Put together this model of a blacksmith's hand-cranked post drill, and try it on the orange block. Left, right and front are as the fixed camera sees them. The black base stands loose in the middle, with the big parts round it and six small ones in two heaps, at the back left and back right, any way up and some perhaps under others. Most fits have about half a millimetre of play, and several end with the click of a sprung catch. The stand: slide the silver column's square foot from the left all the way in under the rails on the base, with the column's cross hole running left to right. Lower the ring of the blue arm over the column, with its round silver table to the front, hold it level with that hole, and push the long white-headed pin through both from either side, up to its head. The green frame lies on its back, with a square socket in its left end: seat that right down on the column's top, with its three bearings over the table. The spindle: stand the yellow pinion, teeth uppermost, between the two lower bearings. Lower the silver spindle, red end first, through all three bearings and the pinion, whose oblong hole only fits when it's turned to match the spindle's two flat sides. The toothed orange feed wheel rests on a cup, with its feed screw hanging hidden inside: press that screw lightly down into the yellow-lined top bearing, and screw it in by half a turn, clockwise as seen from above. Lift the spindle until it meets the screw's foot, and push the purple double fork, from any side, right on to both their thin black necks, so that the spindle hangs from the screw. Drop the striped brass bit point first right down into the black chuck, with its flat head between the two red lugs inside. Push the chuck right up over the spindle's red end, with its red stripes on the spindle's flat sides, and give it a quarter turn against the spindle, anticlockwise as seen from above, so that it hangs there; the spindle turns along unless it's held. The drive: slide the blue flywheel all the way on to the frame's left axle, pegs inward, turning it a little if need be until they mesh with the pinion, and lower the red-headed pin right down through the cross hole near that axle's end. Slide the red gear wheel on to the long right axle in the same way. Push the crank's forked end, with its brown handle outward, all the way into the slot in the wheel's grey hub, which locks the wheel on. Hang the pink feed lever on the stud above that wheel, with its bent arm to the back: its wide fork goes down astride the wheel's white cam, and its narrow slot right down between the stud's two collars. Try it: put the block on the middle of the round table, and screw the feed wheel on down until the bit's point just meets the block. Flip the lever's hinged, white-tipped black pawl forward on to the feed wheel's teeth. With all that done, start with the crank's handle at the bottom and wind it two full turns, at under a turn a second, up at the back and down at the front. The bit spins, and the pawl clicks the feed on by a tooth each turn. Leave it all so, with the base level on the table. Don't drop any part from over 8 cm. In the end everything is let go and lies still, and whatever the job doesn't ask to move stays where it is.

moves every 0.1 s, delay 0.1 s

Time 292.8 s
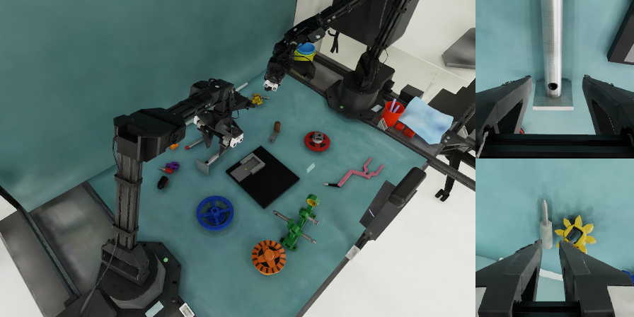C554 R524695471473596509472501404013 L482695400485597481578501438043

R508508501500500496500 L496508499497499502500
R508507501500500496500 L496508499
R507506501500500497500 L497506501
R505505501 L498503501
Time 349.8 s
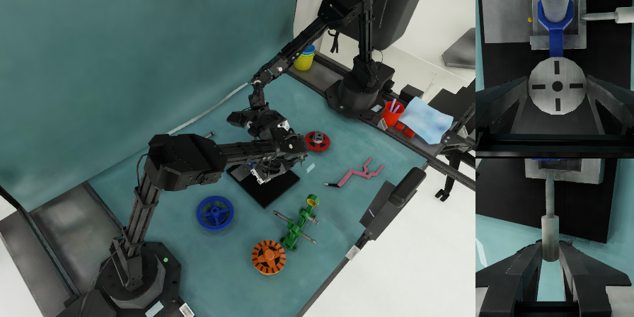C554 R527703408525586456442550565011 L520696383474591533577499564048

R495498498
R494497498
R497499499
hold
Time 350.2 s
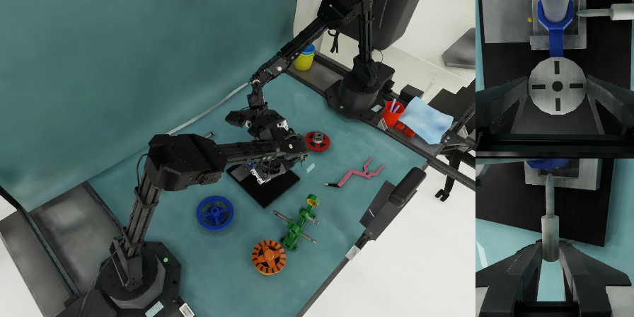C554 R526702407524587456442549565011 L520696383474591533577499564048

hold
hold
R498500498
R496499495499501500490
R496499494
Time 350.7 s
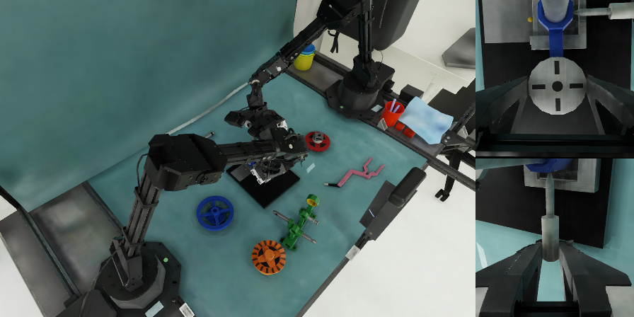C554 R525702407524586456443549566011 L520696383474591533577499564048

R496499493
R495500493
R495500494
R495500495
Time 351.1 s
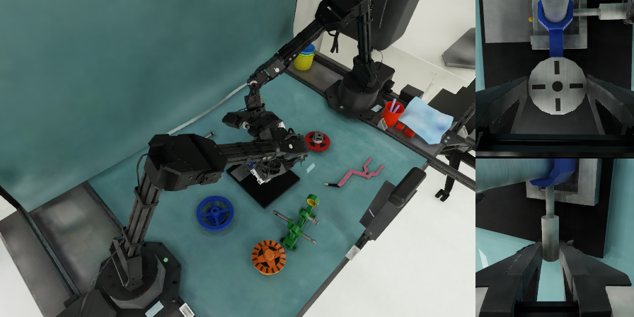C554 R523702405524586455443550565011 L520697383474591532577500564048

R496501494
R496500495
R495501495
R494500495
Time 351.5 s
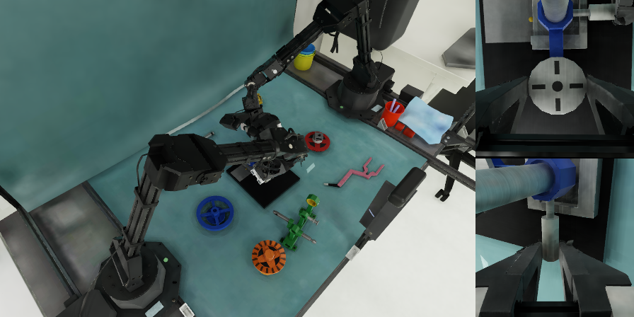C554 R522702403524586455443550565011 L520697383474591532577500564048

R495500496
R495501495
R494501495
R495500496
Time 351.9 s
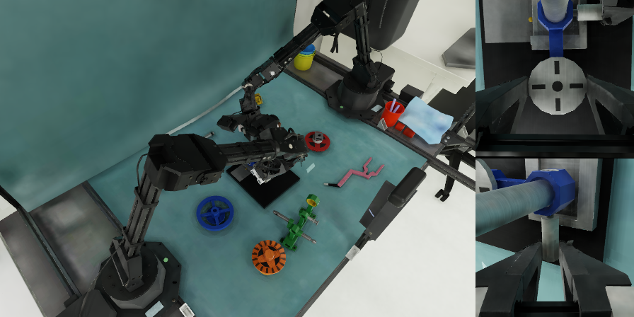C554 R520702402524586455443550565011 L520697383474591532577500564048

R497501498
R498500498
R500500500
R500500500
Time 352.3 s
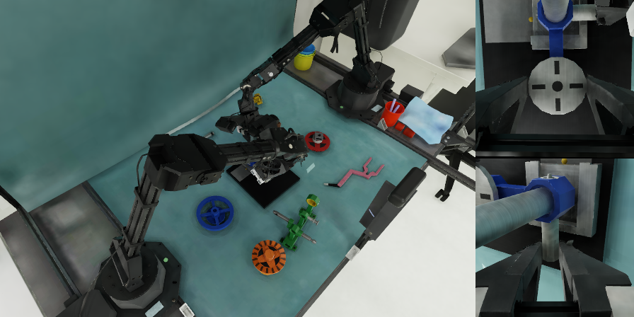C554 R519702401525586455443550565011 L520697383474591532577500564048

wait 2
R499500500500500500516 L500500500500500500516
R499500500500500500516 L500501500500500500516
R499500500500500500512 L500501499499500500512
hold
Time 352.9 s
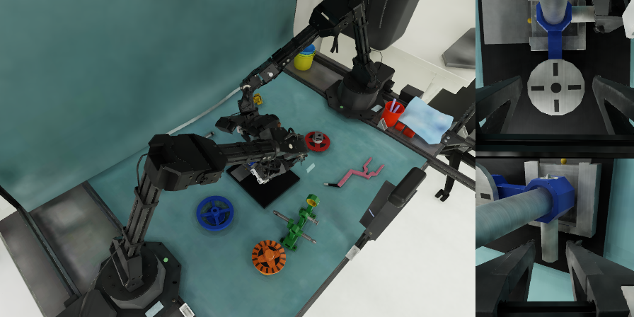C554 R519702401525586455443550565025 L520696384474591533577499564062

L506488494499500499500
L513474490500501498500
L514473490
L512471486500503496500
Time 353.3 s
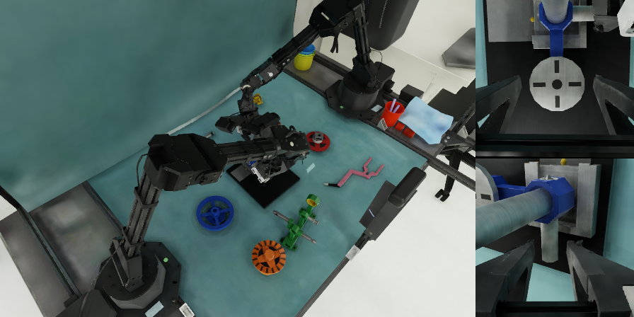C554 R519702401525586455443550565025 L521693383473591532577500564062

L507471482498505495500
L502472485497509490500
L498477488496512486500
L496481490497513484500
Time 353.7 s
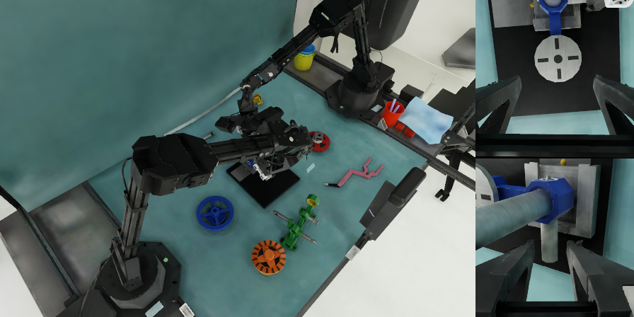C554 R519702401524586455443550565025 L523685378485594531583495556062

L494483492498512483500
R498497502 L494485491500512482500
R497494504499501501500 L494487489501513482500
R495487508 L494488488503512482500
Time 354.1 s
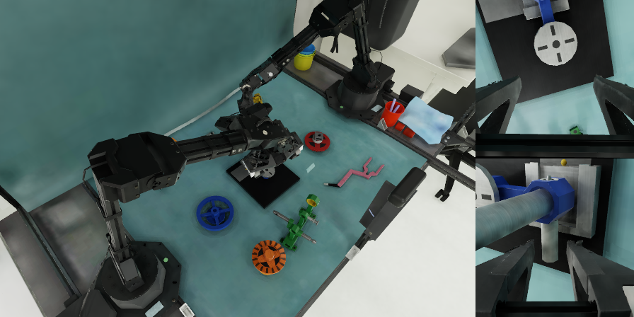C554 R519702401525586456443550565025 L521680375509595530588478541062

R493479512 L494488489505511482500
R496474513500502502500 L494489489507511482500
R499472512501502504500 L493489490508510482500
R504475504501502507510 L493490491510509483500
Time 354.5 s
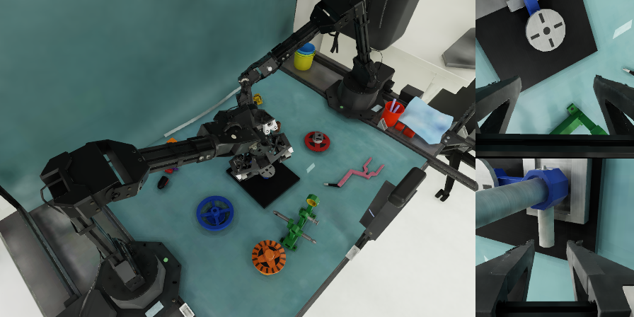C554 R518696405523587456443549566025 L519676372533588534587457526062

R509480498501502510510 L492490491511508483500
R513485492501503514505 L493490491513507485500
R518488487502503516500 L492491491514506485500
R520492485501503517500 L493491489516506487500
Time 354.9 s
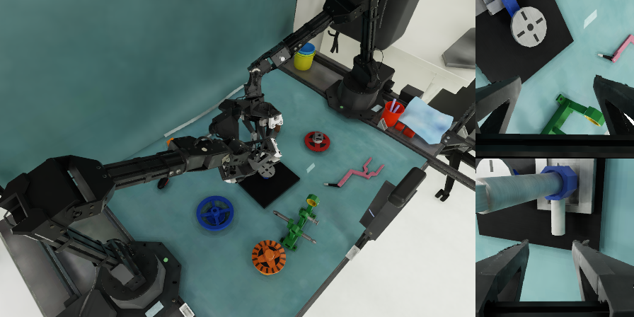C554 R520691403508590457440539570035 L516671369553574542579439508062

R520494485500502517500 L494492488516506488500
R520496485499502517500 L493493488517505490500
R519496485498502517500 L493493489518504490500
R520497484497502517500 L494494489519503492500
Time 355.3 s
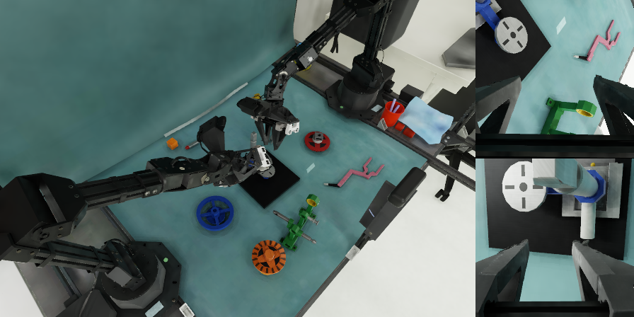C554 R526689397489589456435527571035 L512667366564555553570429489062

R520498484497501517500 L493494489520503494500
R521499484496500517500 L492494489520501495500
R521500484495499517500 L491494489520500496500
R520500484495499517500 L491495489520499498500
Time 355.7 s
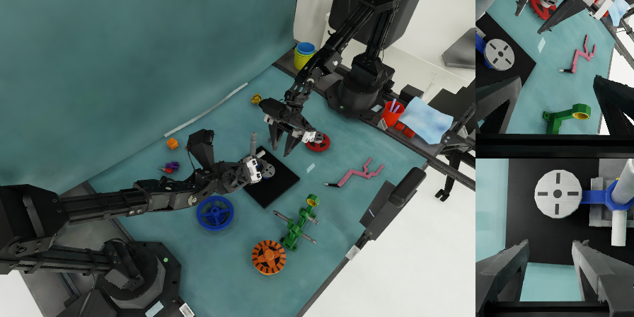C554 R532689390471582452431517570035 L510663363569535563565431468062

R520500483494499516500 L490496490520498499500
R520502483494499516500 L490498491519497502500
R521504483493498515500 L490500491519497504500
R522505483493497514500 L490500491519497505500
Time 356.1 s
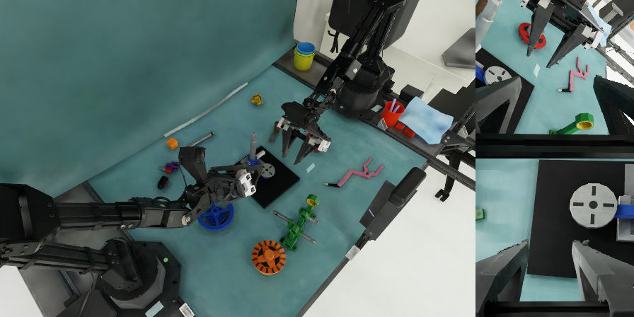C554 R538689383456571445428509569035 L507659360568518571566442452062

R522505482492496514500 L489500491519496506500
R522506481492495514500 L489500492519495507500
R522506481492495514500 L490500491519495508500
R522508481491495513500 L490501491518494510500
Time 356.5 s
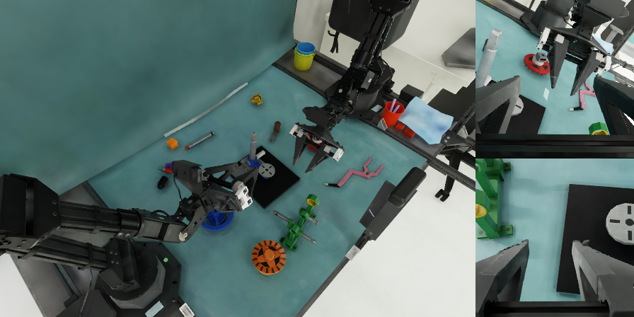C554 R544688374448555435424503564035 L503656357563503577571459443062

R522508481491495512500 L490501491518494510500
R519507479490495511500 L490501491517493511500
R516504478490495510500 L491501493516493511500
R511504484493497507500 L493503495511495509500
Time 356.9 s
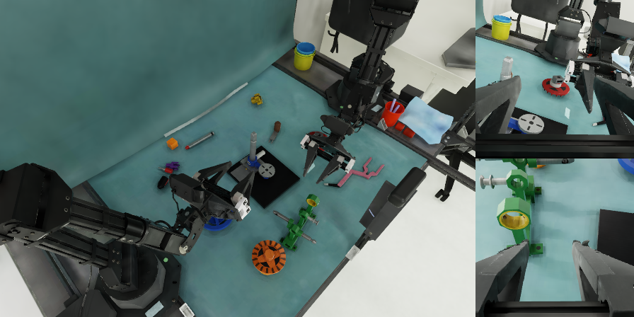C554 R549689367445541427421501561035 L501653354558493581578477442062

R508505486494497506500 L494504496510496508500
R506505486494497505500 L494505496509495508500
R506506487495497504500 L495504495508496508500
R505504491497498503500 L497505496505498506500
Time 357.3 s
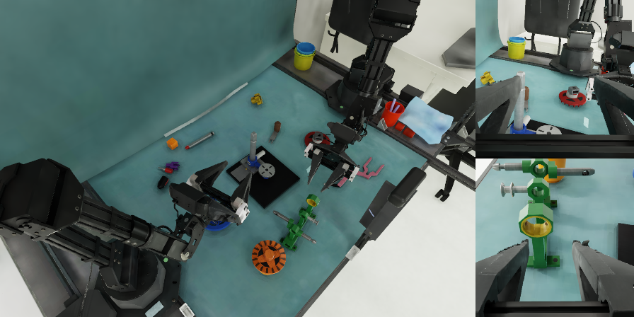C554 R552690361444531423419500558035 L499652353554486583583491444062

R503505493498499502500 L496506498504498505500
R502506493 L496507498503498505500
R501507494 L497506498503498505500
R500507495 L498506498503499505500
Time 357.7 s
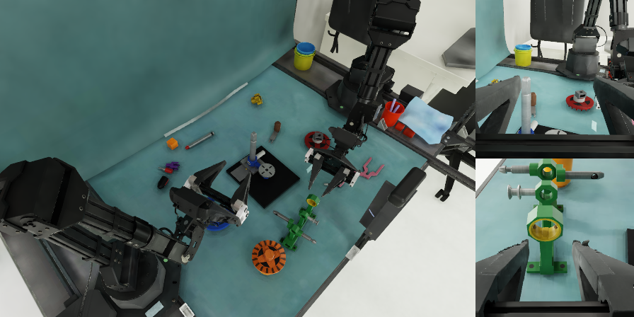C554 R552692359444529422419499558035 L498651352553484583584495446062

R500507495499499500500 L497506498503498505500
R501506495 L498506498503499504500
R501503497 L498506498502499503500
R501502499 L498507499501500503500
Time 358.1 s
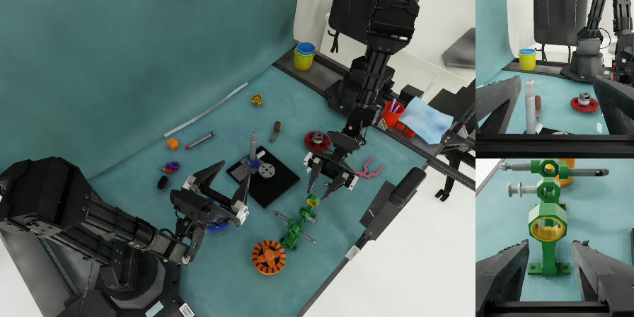C554 R551694357445528422418500558035 L498651352551482584585498447062

L498507499500500503500
L499507498500500503500
L499507498500500503500
R501501501 L499505499
